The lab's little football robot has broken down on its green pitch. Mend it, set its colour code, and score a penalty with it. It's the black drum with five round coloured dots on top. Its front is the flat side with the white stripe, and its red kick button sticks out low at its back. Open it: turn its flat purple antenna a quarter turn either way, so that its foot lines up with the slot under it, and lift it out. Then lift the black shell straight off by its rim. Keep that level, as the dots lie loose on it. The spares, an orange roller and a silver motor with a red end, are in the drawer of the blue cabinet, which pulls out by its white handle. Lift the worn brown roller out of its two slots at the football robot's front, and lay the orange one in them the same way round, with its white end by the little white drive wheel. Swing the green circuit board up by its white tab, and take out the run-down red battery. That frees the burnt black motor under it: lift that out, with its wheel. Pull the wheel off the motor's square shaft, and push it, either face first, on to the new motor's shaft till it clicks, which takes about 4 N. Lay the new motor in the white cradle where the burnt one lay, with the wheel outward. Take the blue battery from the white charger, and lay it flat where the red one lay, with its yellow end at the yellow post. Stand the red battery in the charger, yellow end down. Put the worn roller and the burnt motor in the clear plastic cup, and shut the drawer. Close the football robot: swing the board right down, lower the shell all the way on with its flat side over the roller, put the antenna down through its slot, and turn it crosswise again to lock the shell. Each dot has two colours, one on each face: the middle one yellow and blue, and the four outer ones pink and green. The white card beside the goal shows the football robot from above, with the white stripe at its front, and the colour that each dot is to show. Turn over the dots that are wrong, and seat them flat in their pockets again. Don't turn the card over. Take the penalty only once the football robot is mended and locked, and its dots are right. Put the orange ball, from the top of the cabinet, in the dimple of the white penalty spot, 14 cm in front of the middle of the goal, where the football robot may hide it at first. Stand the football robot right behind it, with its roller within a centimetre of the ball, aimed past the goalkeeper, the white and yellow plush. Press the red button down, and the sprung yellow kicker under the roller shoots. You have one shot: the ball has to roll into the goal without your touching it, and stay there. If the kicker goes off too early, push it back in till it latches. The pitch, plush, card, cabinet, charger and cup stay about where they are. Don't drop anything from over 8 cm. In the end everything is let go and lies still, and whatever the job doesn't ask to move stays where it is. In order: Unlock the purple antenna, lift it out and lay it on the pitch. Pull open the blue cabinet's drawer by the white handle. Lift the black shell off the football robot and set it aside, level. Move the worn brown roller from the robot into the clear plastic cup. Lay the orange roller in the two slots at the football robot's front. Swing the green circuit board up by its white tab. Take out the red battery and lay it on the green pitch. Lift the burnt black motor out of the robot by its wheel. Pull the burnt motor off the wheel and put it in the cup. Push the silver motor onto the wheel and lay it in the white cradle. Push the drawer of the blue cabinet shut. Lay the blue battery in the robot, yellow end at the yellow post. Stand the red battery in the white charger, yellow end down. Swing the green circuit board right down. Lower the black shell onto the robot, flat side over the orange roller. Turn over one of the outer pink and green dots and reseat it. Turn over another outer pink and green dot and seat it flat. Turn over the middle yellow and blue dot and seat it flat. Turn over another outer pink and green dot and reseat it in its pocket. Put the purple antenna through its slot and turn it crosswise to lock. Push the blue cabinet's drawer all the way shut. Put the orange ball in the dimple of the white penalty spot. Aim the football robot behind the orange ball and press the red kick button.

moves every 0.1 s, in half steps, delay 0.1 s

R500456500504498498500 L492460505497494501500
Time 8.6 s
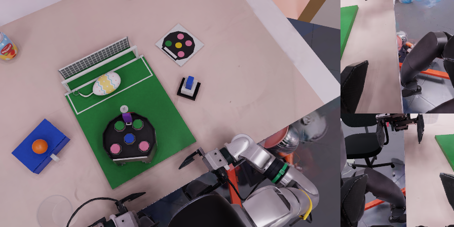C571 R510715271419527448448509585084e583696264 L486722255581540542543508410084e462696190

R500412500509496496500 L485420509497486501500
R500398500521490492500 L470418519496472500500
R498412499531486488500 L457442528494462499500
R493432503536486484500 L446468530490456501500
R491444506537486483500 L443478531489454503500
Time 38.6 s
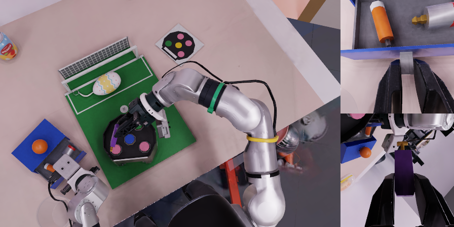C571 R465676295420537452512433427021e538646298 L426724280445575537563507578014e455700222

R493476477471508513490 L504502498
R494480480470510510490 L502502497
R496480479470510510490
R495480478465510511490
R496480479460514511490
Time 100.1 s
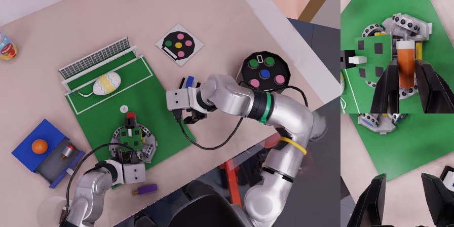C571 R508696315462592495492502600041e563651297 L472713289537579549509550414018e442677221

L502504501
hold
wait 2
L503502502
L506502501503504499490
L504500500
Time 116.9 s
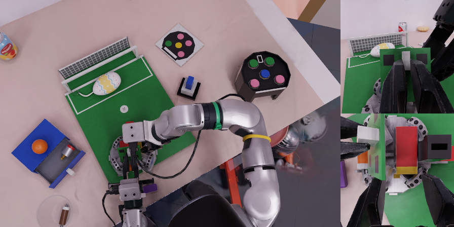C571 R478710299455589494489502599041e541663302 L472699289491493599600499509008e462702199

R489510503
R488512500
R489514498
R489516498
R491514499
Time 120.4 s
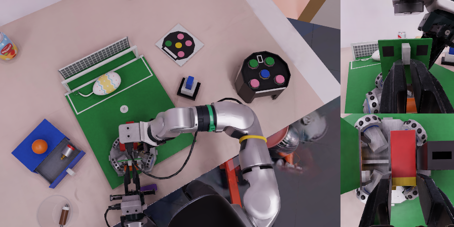C571 R475714299454588494490501600027e538666301 L472701282492481598600500508008e467702194

L499492497
L500492500
L500494500
L500494500
L500494500
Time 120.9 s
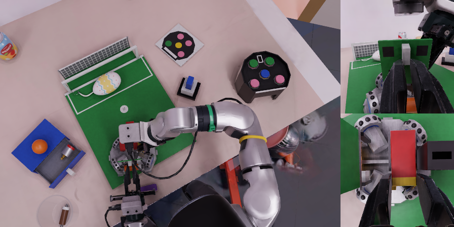C571 R475714299454588494490501600027e538666301 L472701281492481598600500508008e467702193

hold
hold
R501478498 L500498500500500500514
R500454500 L500498500500500500514
R519432495499490502490 L497502501498500499510
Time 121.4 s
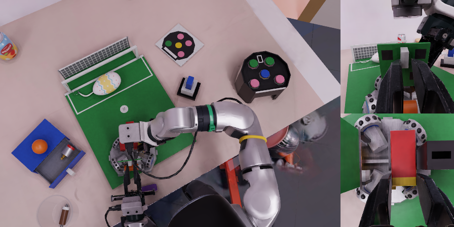C571 R475713299454589495490501599027e539665301 L473700281492479598600500508016e467702193

R536426494496480502490 L496506502
R534450495497482501490 L496506500
R541464490499472502490 L499510478
R558472489499462502490 L501514456
R549478497502472501490 L501508463
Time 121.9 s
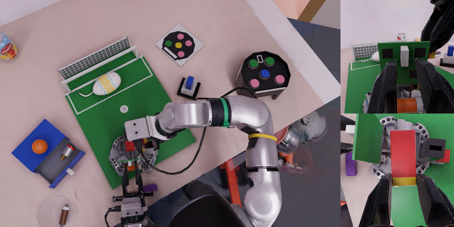C571 R482701298454588486476503597027e545657302 L473701280492481598600499508021e467701193

R548498487501466503490 L501500484
R557512488499460502490
R575522492499454502490
R576530488499450502490
R550522488499466502490
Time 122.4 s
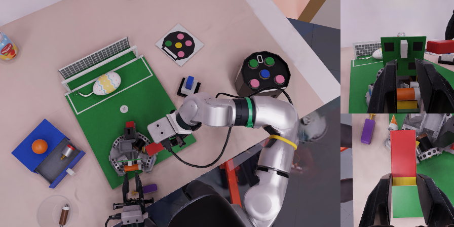C571 R496702297459587473451504587027e559656300 L473701276492480598600499508021e468700190

R546528491501468503490
R551536489499464502490
R551538494499470502490
R544544494501470503490
R545554495499472502490
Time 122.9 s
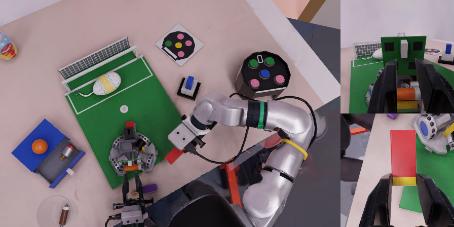C571 R507709294465586462431504572027e567659298 L473701276492480598600499508021e468700190

R547560496499474502490
R536546499499480502490
R526538500500486500490
R521536501500490500490
R518536497498492499490
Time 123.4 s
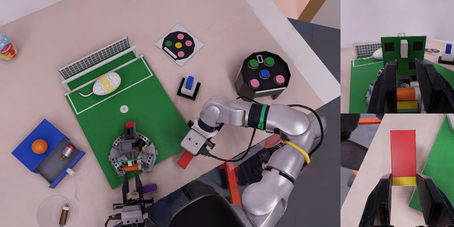C571 R514719293471585456420503560027e569664297 L473701276492480598600499508021e468700190

R514532499
R512526500500496500490
R510522499
R508514498
R507512497
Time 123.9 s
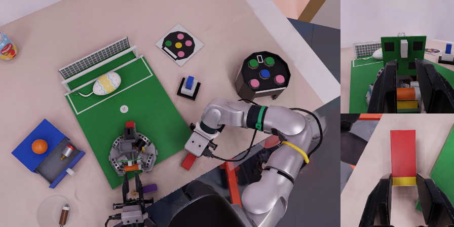C571 R516725293473585455417503556027e569666297 L473701276492480598600499508021e468700190

R504514498
R504518498
R504518498
R506516499
R508514498
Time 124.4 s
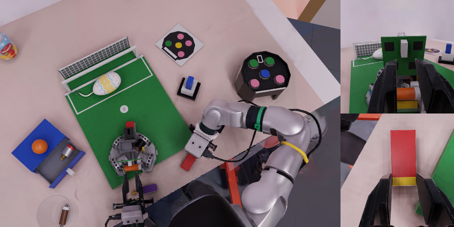C571 R516726293472585455416501555027e568667297 L473701276492480598600499508021e468700190

R508514498
R508514498498504496490
R508514498498504496490
R508514498498504496490
R508514498496504495490
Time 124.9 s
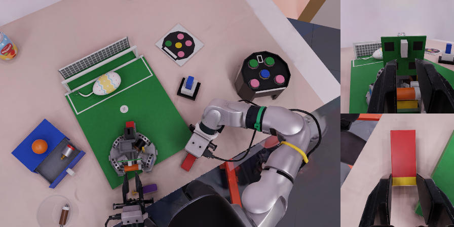C571 R516726293472585455416501554027e568667297 L473701276492480598600499508021e468700190

R508514498498504496490
R508514498498504496490
R508514498499504494490
R508514498499504494490
R503510499499502497514
R499504502500502500514
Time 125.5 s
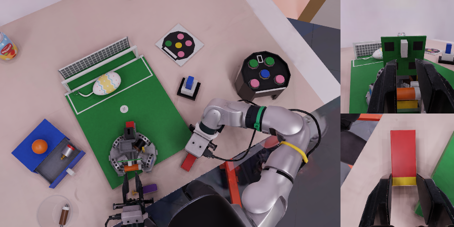C571 R516726293472584454416501554028e568668297 L473701276492480598600499508021e468700190

R500504500500502500512
hold
R510476511
R518454525
R487428532498506499500
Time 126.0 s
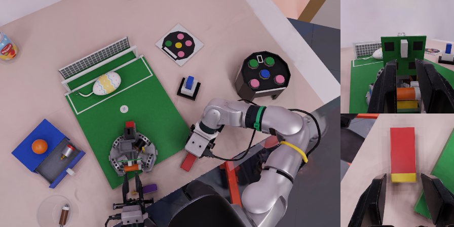C571 R517726294473585456416501554040e567667297 L473701276492480598600499508021e468700190

R452420532500508500500
R431430524499510497500
R432446519498512496500
R433456517498512496500
R428476521499514497500
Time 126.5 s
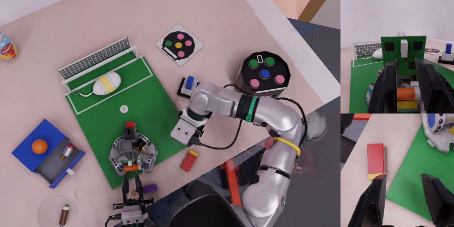C571 R505712299473587458417501556040e560663300 L473701276492480598600499508021e468700190

R424492524499514497500
R429504524499512497500
R453504523502510497500
R466510521504510498510
R471514520502508497510
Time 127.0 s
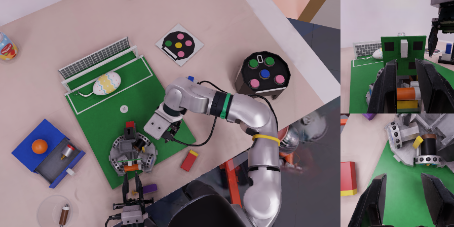C571 R491711302472587459420502560042e546664302 L473701276492480598600499508021e468700190

R467516515501506498506
R473512516503506499500
R480508513
R484506511
R485504509
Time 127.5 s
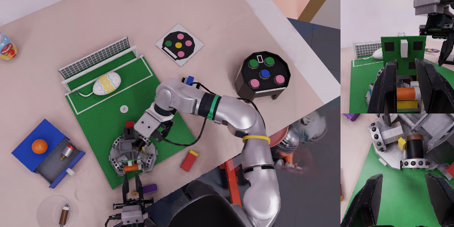C571 R485714304472588461422503562049e540666302 L473701276492480598600499508021e468700190

R486504510503504499500e479490496
R486504510e479490496
R486506508
R491504504
R497498505
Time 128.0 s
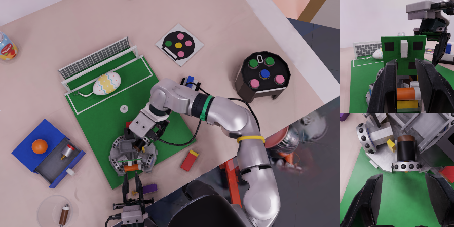C571 R482716305472588462422503563049e536666301 L473701276492480598600499508021e468700190

R500496504
R500496504
R500496504
R500496504
R501496503
hold
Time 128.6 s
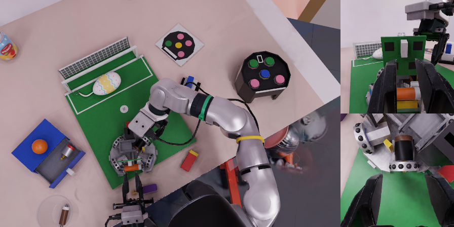C571 R481716306472588462423503564049e535666301 L473701276492480598600499508021e468700190

hold
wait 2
R495512497
R493522493502502501500
R491528492
R499522494
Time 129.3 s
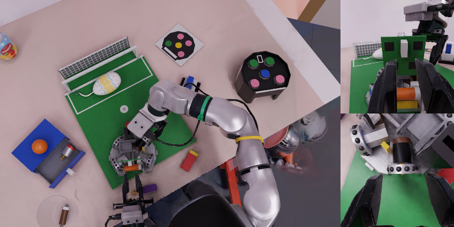C571 R480717305471588463423502564049e535666301 L473701276492480598600499508021e468700190

R499520494
R499518494503500499500
R497522493
R498522492
R497522493
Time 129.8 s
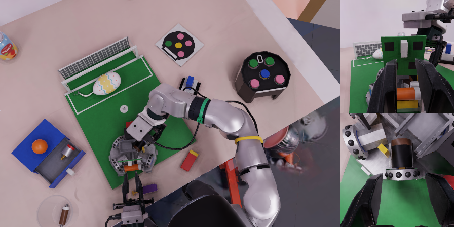C571 R479720304470588464424500565049e535668300 L473701276492480598600499508021e468700190

R499518494
R500512496
R501508498
R501508498
R501508498
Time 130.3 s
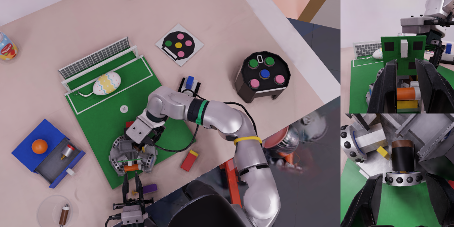C571 R479722304470588464424500565049e534669300 L473701276492480598600499508021e468700190

R501506498501500498460
R501504498500500500460
R503504499498500499460
R503502499500500500460
R501502498500500500460
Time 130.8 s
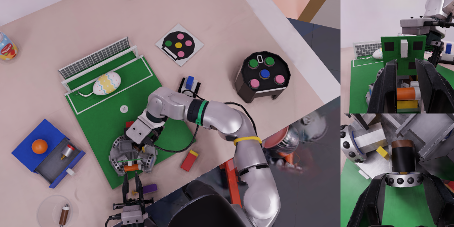C571 R479723303470589464424500565041e534669300 L473701276492480598600499508021e467700190

hold
hold
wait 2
R502490501 L502486508492510509500
R502476501 L503472514482522517500
R500466500 L505460519476530523500
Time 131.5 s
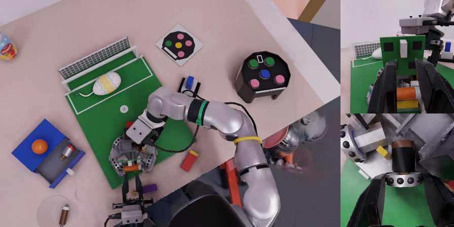C571 R479723303470589465424501565041e534669300 L473701277497483598600504504021e465697190

R496456500 L505456522476530520500
R493450503 L505456522475530518500
R491448499 L505456522473532516500
R494432491504496509490 L505458519473532516515
R495416485509494512490 L505458519473530516515
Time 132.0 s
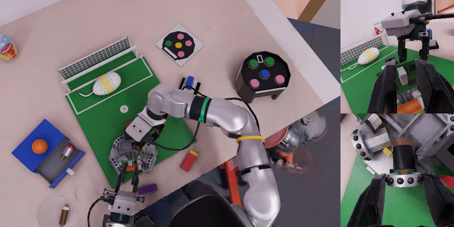C571 R480716304472589465424501565041e536665301 L474692281523504597595519477024e450682193

R495434485507494511490 L502472513482518510509
R493436477507492511490 L500476512483514508500
R494428475510492514490 L500478512483514508500
R496416476513492517490 L497474512481516512500
R495438478508494514490 L496482510487510506500
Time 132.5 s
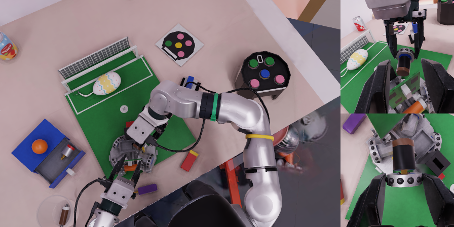C571 R481703301468590471422492562041e541657301 L476687283538522590588523458034e444670198

R494448482507494511490 L493486507490508505500
R493450484507494511490 L492486509491506506500
R494448487509494512490 L491482511491506506500
R494456487507496511490 L490486508491504506500
R493460489505496510490 L489490507492502505500
